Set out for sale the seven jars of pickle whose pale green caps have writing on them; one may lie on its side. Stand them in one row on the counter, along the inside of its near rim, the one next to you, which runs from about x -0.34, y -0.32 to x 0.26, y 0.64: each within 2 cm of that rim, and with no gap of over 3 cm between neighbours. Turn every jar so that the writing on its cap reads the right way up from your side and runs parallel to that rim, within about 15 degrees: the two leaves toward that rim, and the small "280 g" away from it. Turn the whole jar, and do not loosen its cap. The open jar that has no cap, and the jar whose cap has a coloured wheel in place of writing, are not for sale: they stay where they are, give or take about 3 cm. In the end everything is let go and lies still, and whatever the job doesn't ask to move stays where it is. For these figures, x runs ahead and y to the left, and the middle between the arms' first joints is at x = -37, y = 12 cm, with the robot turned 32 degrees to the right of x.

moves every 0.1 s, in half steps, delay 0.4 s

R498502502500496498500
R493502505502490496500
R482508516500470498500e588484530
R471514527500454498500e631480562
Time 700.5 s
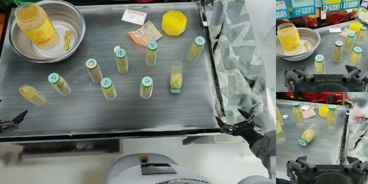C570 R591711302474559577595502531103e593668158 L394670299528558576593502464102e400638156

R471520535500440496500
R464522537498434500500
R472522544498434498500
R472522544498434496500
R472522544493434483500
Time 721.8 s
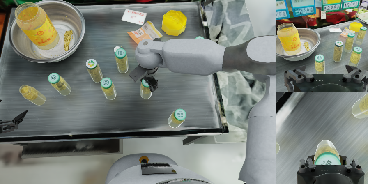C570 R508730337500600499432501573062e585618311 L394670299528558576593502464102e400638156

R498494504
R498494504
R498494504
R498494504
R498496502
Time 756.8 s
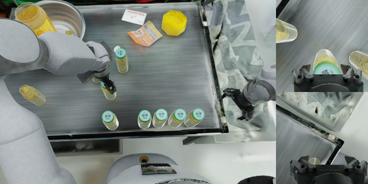C570 R592704302501600500553500415094e624561251 L461732335500600500435500576074e432578295

L500502500500500500460
L500486500
L500470500
L502454500
L502450502
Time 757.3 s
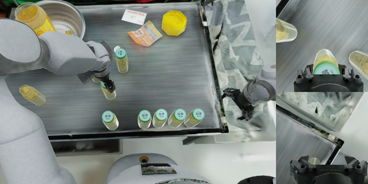C570 R592704302501600500553500415094e624561251 L461732335500600500435500576062e432577294

L502468500
L502488500e507486493
L502498496e508492497
hold
L502496500
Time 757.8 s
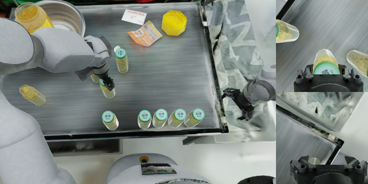C570 R592704302501600500553500415094e624561251 L460725335500600500435500576062e432573292

L502496500
hold
hold
hold
L505500492500506500490
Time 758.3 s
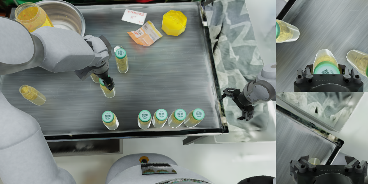C570 R592704302501600500553500415094e624561251 L461724335500600500435500576062e433571291

L509500485500514500490
L534500455500542500490
L559500429500568500490
L582500399498584498490
L584502389498592500490e518490498
L573502380496594502490e508496499
L564502375496592500490
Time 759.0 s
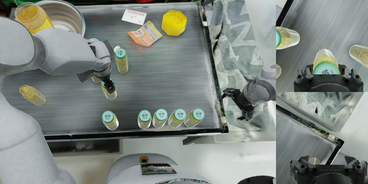C570 R592704302501600500553500415094e624561251 L465724330500600501453499588062e434570290

L538506397496570500490
L517510419498550500490e491512507
L502530460500526500490e468542525
L504548476496508500490
L501538494
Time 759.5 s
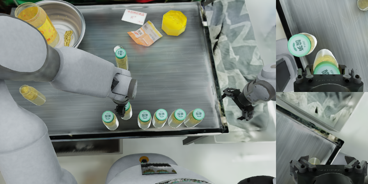C570 R592704302501600500553500415094e624561251 L483724305501600501532499595062e440567290

L499522506e472538518
L500512504502500500528e461534510
L504506500500498498528
L504502500500500498525
L500502500500500500509
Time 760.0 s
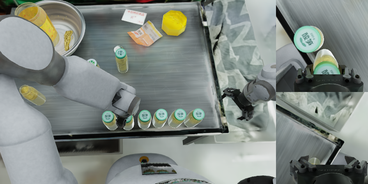C570 R592704302501600500553500415094e624561251 L484731297500600500548500588062e439573294

L500502498
hold
hold
hold
hold
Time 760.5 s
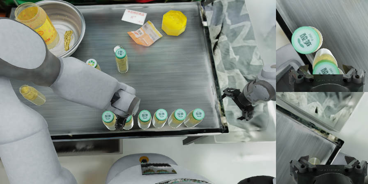C570 R592704302501600500553500415094e624561251 L484732298500600500548500588089e435577295

L500490500
L500480500
L500440500
L500406500e465432443
L503400510e466432437
L499412516500504498500
L495446554500514498500
L492476590502522500500
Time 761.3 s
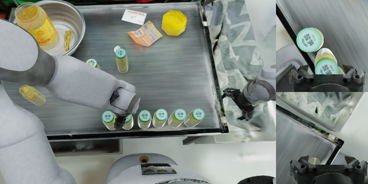C570 R592704302501600500553500415094e624561251 L484724297500600500548500588089e433572291

L485492621504524502500
L486498633502528500500e505528529
L485500641502530500505e501540534
L485498641502528498505
L487496641502528498500
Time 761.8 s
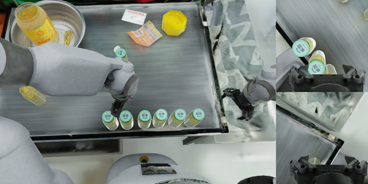C570 R592704302501600500553500415094e624561251 L483709309501600499559501581089e430563283

L483496643504528500500
L483496643504528500500
L483496641504528500500e518568544
L484496633504526500500e516572542
L489494621502524500500
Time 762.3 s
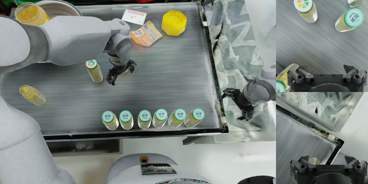C570 R592704302501600500553500415094e624561251 L481709341501600498580500560093e433572291

L490494583504514500500
L493494552504504500500
L496496520e493516505
L501498506e490510501
L500498502
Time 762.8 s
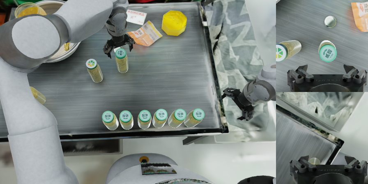C570 R592704302501600500553500415094e624561251 L478710370500600498593500538093e439587301

L496500502
L496500502
L496500502
L496500502
hold
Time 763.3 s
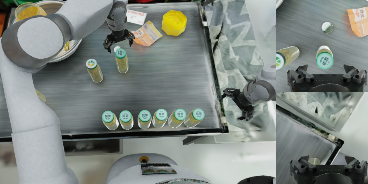C570 R592704302501600500553500415094e624561251 L477709374500600499593500537093e439591302

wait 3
L500508500500500500496
L500516500
L502550500500500498487
L500580502500500500489
L498598496498500502492
L504594498
L502560500
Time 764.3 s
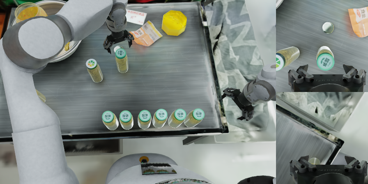C570 R592704302501600500553500415094e624561251 L477712375501600500593500537089e439593303

L500532500
L501508506502500500460
L502504502502500500460
L502500500500500500460
L502500498500502500460
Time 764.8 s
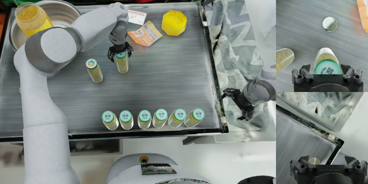C570 R592704302501600500553500415094e624561251 L477732374500600499593500537080e442604307

L502500498500502500460
L502500498500500500460
L502484498
L502468498
L502452504e503462492
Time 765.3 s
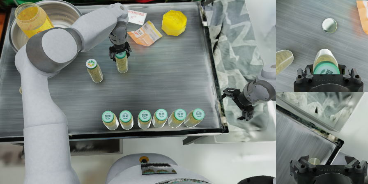C570 R592704302501600500553500415094e624561251 L477732375500600500593500537061e442604307

L501448506e501460492
L500468504
L504488500
hold
L502496502
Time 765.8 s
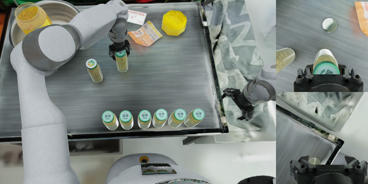C570 R592704302501600500553500415094e624561251 L477726374500600499593500537061e442601306

L502496502
L502496502
L502496502
hold
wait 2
L495500491500494500490
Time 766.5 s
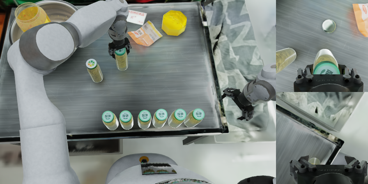C570 R592704302501600500553500415094e624561251 L477724374500600499593500537061e442598305

L490500481500488500490
L469502439500464500490
L453502401500440500490
L434506365496426500490
L431508349494420499490
L426508343494416499490
L430506345496418500490
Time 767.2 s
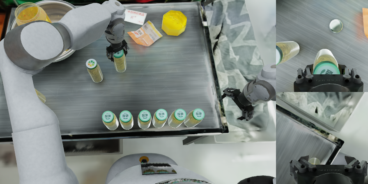C570 R592704302501600500553500415094e624561251 L473723368501600502583498556061e435593302

L438506340496418500490e403476419
L449504337496416500490e408486413
L463504336496420500490
L477504337498422500490
L496506367496444498490e457500444
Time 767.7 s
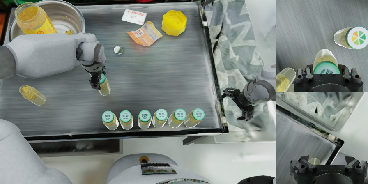C570 R592704302501600500553500415094e624561251 L453723334501600501518498598061e408583285

L503508400496466500490e483494470
L500528452500484500490
L502548476
L499540492e538490546
L496524500e550470543
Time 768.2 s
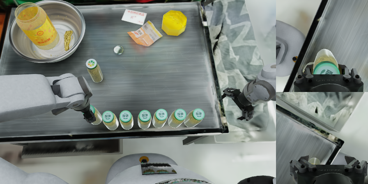C570 R592704302501600500553500415094e624561251 L445724299500600501453500588061e390583267

L492510501500500504529
L494508499500498502529
L498506498500500500525e525482516
L498504498500500500509e525482514
L492502497
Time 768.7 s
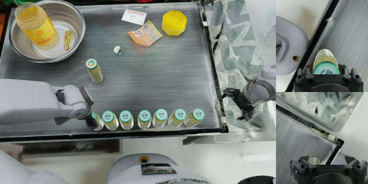C570 R592704302501600500553500415094e624561251 L446731294501600501449500586062e394582272

L496502496
L496502498
L498502496
L498502496
hold
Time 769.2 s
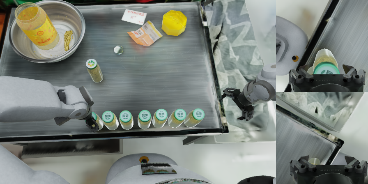C570 R592704302501600500553500415094e624561251 L446732295501600501449499586089e397579274

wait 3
L500490500
L500480500
L496436502e533424469
L492400501e544390438
L463382511
L439380506
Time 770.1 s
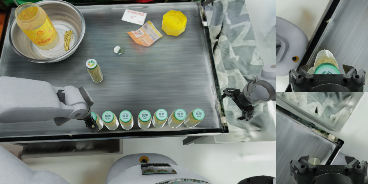C570 R592704302501600500553500415094e624561251 L445731294500600501449500586089e398577271

L429408510e528424396
L429438512e544438432
L443466509
L467482511
L488492505e518488500
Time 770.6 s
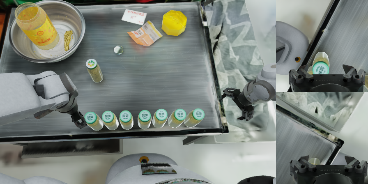C570 R592704302501600500553500415094e624561251 L437706294501600500450501587089e402557252

L495496506e518490504
L498498504
hold
hold
hold
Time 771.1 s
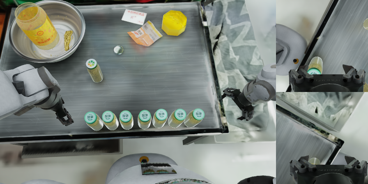C570 R592704302501600500553500415094e624561251 L428699295501600501449500586089e408549243

hold
hold
hold
hold
hold
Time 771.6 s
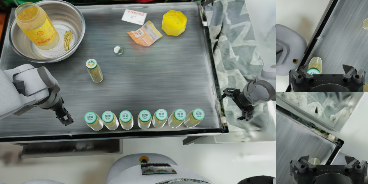C570 R592704302501600500553500415094e624561251 L428699296500600501449500586089e409548244

hold
hold
hold
hold
hold
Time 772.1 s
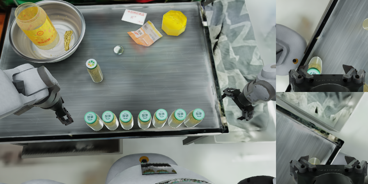C570 R592704302501600500553500415094e624561251 L428699296500600501449500586089e409548244

hold
hold
hold
hold
hold
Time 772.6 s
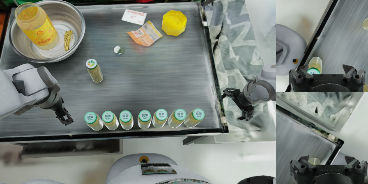C570 R592704302501600500553500415094e624561251 L428699296500600501449500586089e409548244

done
